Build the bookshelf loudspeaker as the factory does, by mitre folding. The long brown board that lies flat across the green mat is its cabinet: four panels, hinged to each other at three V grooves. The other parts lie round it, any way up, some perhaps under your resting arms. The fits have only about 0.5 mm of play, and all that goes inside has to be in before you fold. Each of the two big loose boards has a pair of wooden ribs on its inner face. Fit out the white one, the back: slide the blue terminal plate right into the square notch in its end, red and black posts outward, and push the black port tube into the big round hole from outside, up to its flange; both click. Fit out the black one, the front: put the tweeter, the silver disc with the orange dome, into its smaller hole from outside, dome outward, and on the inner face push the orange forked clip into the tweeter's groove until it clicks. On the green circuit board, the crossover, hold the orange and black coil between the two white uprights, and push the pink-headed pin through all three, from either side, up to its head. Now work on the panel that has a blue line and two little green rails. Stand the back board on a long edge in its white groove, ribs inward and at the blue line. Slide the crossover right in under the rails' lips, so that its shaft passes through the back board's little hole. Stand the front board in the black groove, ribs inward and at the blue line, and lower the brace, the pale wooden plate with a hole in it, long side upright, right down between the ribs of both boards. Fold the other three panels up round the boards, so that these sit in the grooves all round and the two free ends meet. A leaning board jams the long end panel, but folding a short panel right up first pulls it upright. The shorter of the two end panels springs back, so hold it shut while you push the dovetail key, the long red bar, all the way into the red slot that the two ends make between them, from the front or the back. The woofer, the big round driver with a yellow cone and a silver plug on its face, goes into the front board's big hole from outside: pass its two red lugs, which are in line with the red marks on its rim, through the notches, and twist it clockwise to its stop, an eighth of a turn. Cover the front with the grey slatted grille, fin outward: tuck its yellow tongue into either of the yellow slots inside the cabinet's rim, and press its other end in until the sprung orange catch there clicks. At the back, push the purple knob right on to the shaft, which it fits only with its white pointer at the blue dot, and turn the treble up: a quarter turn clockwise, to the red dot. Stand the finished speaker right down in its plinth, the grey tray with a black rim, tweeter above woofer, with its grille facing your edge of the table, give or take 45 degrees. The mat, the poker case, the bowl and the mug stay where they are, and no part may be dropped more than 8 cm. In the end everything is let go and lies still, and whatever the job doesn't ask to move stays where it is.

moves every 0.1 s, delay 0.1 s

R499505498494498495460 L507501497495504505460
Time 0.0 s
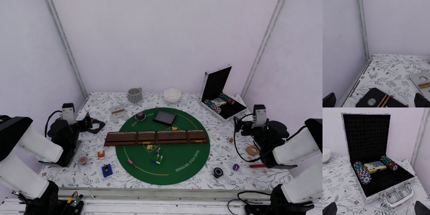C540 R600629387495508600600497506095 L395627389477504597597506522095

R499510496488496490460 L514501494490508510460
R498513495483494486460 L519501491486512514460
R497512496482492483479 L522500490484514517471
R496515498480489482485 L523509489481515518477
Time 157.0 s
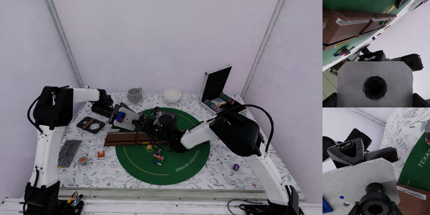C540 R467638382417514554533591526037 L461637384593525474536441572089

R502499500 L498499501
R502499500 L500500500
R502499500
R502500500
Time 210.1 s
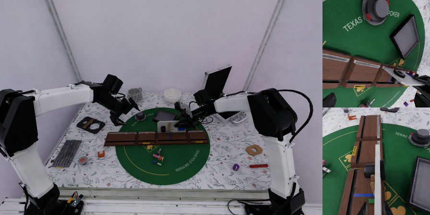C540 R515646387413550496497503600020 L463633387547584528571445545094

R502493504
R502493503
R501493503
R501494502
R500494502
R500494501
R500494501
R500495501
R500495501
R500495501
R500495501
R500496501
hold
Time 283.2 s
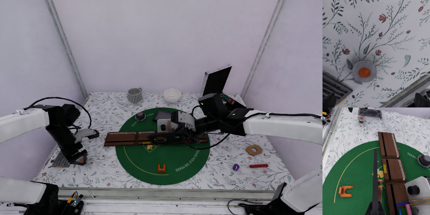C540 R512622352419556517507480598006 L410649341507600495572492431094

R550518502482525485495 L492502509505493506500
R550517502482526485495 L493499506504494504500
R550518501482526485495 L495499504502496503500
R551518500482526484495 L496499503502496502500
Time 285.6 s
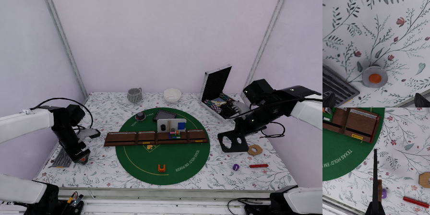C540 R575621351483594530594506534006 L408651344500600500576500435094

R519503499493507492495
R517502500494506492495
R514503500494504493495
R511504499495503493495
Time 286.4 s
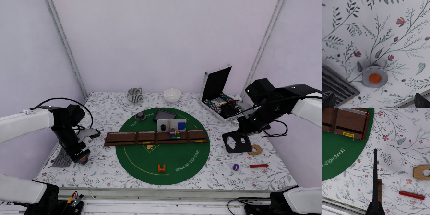C540 R578621351488595528596504528006 L408651344500600500576500435094

R506502499497501496495
R504500498
hold
hold
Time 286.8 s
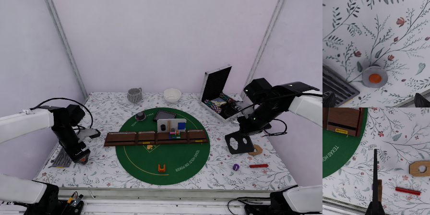C540 R580622351492596525596501527006 L408651344500600500576500435094

hold
hold
hold
L499507500500500500462
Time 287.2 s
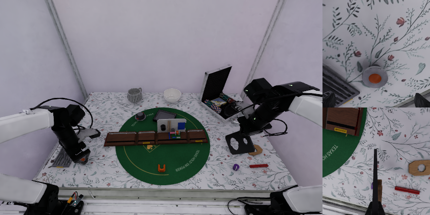C540 R580622351492597525596501527006 L408651344500600500576500435094

L498513500500500500462
L498514500500500500475
L499513503
L501512505
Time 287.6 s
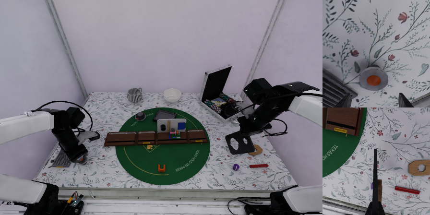C540 R580622351493597525596501527006 L408654342499600499577500436056

L501512504
L501512503
L501511503
L501511504
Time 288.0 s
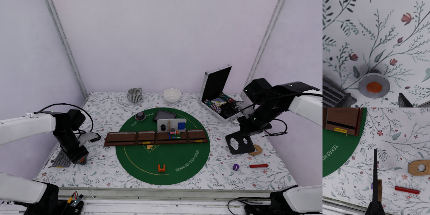C540 R580622351493597525596501527006 L408656343500600500577500436056

L501511503
L500508503
L500505502
L501503502
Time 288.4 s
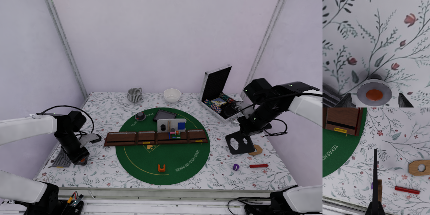C540 R580622351493597525596501527006 L408658343500600500577500436056

L501503502
L500503501
L500503501
L500503500
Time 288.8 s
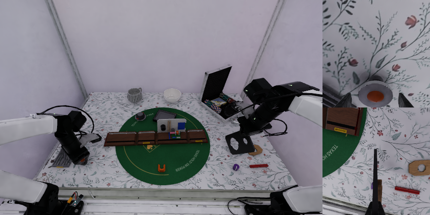C540 R580622351493597525596501527006 L408659343500600500577500436056

hold
hold
hold
hold
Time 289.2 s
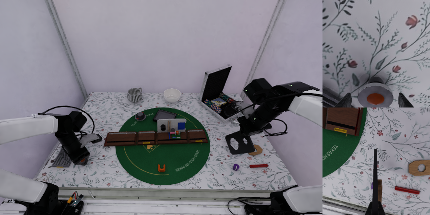C540 R580622351493597525596501527006 L408659344500600500576500435056

L500500500500500500476
L500500500500500500476
L500500500500500500485
L500500500499500500493
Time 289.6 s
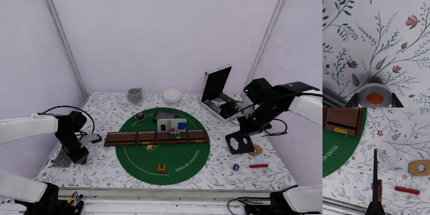C540 R580622351492597525596501527006 L408659344500600500576500435039

L500500500500500500493
L500500500500500500493
hold
L500500500500500500504
hold
L500500500500500500490
R486501502502497506495 L500490499
R471502503504494512495 L500481499500500500504
R458503505506492518495 L504471499500499501500
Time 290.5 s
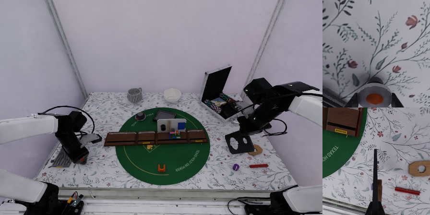C540 R579621352490596527596503528006 L408659343499600499576500435039

R449506504507490522495 L509461501501499502500
R449506503507489523495 L522460501504497506490
R450503504507490523495 L533464498504494510490
R457499504507491520495 L532472495503492511504
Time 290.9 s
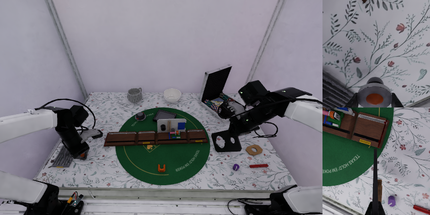C540 R568624354473592530592515536006 L412651345497600501575503434039

R459498504506491519495 L532476495506487512500
R460499503506491519495 L531480497508484513500
R461499502505490519495 L533482497510484513490
R459500501505489519495 L536481499513484512490
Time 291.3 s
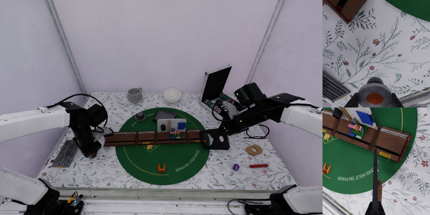C540 R557625356455583532585528544006 L426646343485599506575515436039

R457499501505488519495 L536480501516483511504
R458500501505488518495 L532480502517484510500
R457502501504487518495 L533479502519485509500
R457502502504487519495 L534479502521486508500
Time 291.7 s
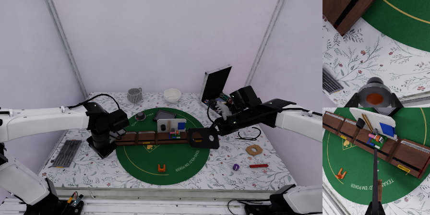C540 R547625358441575531576537554006 L439643342475596516578529444039

R460500501504487518495 L531479502520487506490
R458499500504486518495 L532479502522488504490
R457497500505485519495 L532477503523488503504
R460497499504486518495 L528478504522490502500
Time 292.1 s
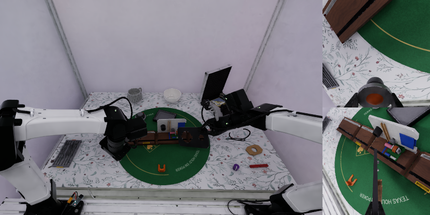C540 R538626360430566528566544561006 L450640342470592527579540454039

R459498497504484518495 L531477504523491501500
R458497497505483519495 L532477503525492500500
R463496496505484517495 L527477504523493499500
R461496495505483517495 L530477504524494497500
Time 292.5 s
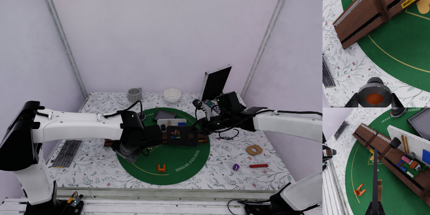C540 R526627362418554520550550570006 L464637342468585543582547467039

R459494494505482518495 L531476504525494495500
R464493493504484516495 L526476505522495495500
R461491494505482517495 L529476505524496493500
R458485497507480519495 L532475503525497492500
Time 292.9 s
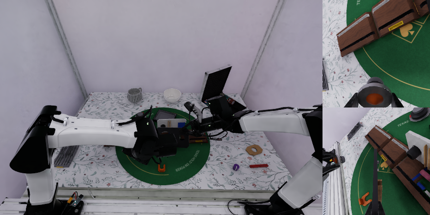C540 R517631362411545510537555575006 L473635341471578555585548477039

R464481498507483517495 L526476504521497493500
R461482497508481518495 L531476504523498490500
R460482494508479519495 L532475504524499489500
R456482496508477520495 L540471504526500485500
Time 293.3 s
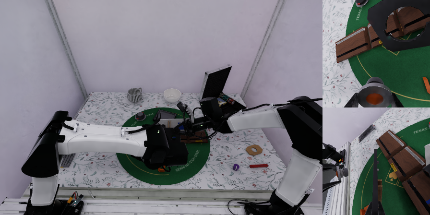C540 R509631364406535501522555581006 L482633341475572565588545484039

R457486494507477518495 L545471503527501482500
R471485491506483514495 L534475502521501485500
R484482489505488510495 L531478510520501484500
R493482489504492508495 L528480515519501484500
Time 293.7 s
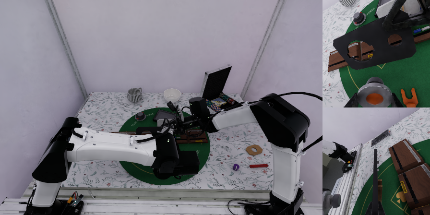C540 R497632365404523487501553585006 L493630341484562577592537489039

R495484490503493506495 L526481517517500485500
R496486491503494505495 L519487519514500489500
R496488492502495504495 L510492520511500493500
R496490493502496503495 L505494521509500496500
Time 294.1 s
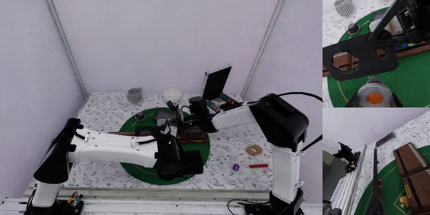C540 R497630365403521485498552585006 L499629343491557582596528491039

R497492495502497502495 L501493517508500497500
R498494497 L502489514508500497500
R500496499 L502488512508500497500
R501498500 L501487513507500497500
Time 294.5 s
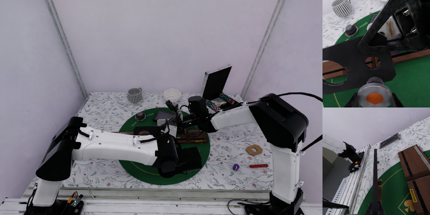C540 R496628363403519482494551586006 L499632347492555583596527491039

R501498500 L499487514507499497500
L498487515507499498500
R501498500 L499485511507499497500
R501498501 L500483508507499497500
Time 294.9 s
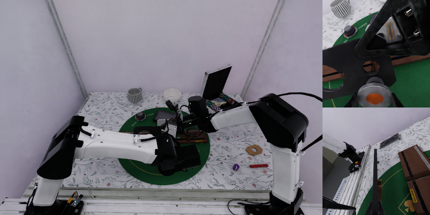C540 R496628363403519482494551586006 L499633350492555583596527492039

R501498501 L500482506507499497500
L499482505507499498500
L499482505507499498500
L499482505507499498500
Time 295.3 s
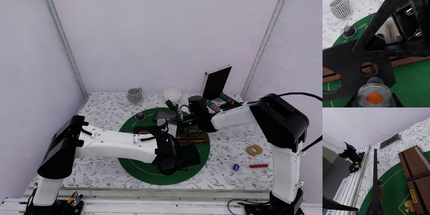C540 R496627363403518482493550586006 L499633351492554584596527492039

R501502501 L499483504506499498500
R501503501 L499486503504499498500
R500502501 L500488502502500497500
R500502501 L500490501501500497500
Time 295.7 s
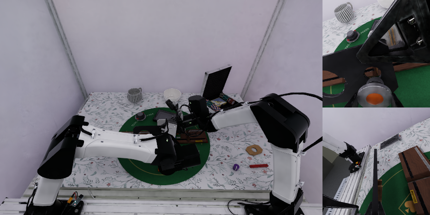C540 R496627363403519482493550586006 L499632352491551586596528493039

R500502501 L500492500
L500495500
L500500500500500500490
L500503500499500501504
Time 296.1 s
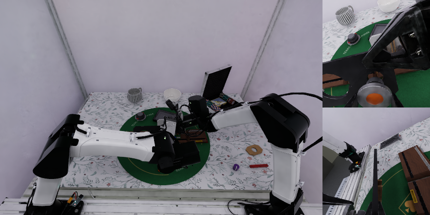C540 R496627363403519482493550586006 L499628352493550586597525494039

L500504500
L500503500
L500503500
L500503500
L501503499
L501503499
L501503499
L501503499
L500503499
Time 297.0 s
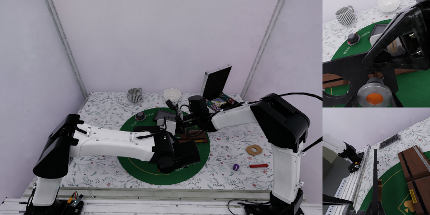C540 R496627363403519482494550586006 L499628352493550586597525494039

L501503499
L500503499
L501503499
L500504499
L500504500
L500504500
